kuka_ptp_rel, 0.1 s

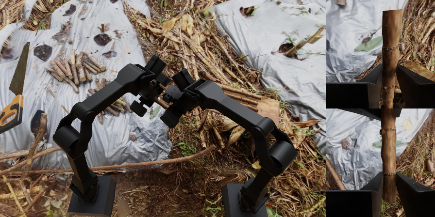R joints 42 100 88 -49 -7 -13, 304 -2 163, 26 42 -87, 84 -54 0, 14. L joints -35 103 97 -61 -4 -88, 350 74 177, 35 -18 -92, 73 -56 39, 16. Camera -137 15 838, 55 3 -83, 5 -100 0

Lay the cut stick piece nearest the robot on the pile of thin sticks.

R: PTP_REL {A1 0.26, A2 0.16, A3 0.17, A4 -0.03, A5 0.37, A6 -0.08}
R: GRIP(0.0)
L: GRIP(0.0)
